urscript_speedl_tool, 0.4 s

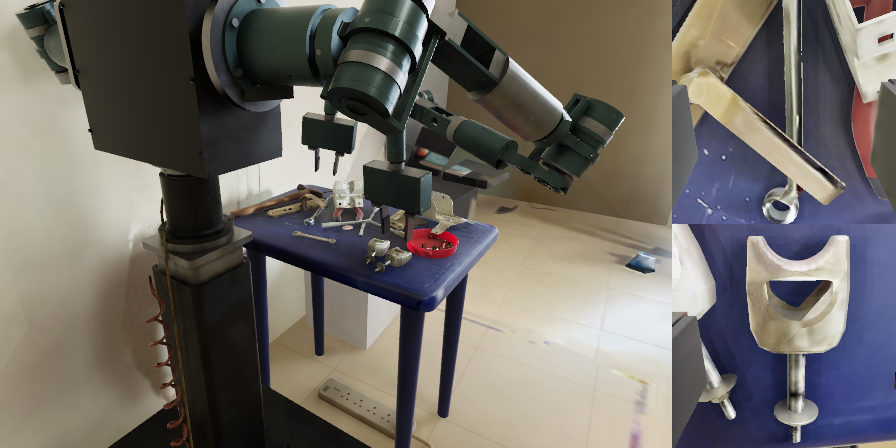R 139 404 911, 7 99 8, 73 0 -68, 56. L -31 351 1257, -9 98 18, 96 14 -26, 49. Camera 488, 0 39 92, 100 0 0

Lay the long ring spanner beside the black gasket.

speedl(in_tool([0.000, 0.000, 0.000, 0.00, 0.00, 0.00]), a=5) # right
rq_move(77) # right
speedl(in_tool([-0.025, 0.002, 0.003, -0.01, 0.00, 0.06]), a=5) # left
rq_move(100) # left
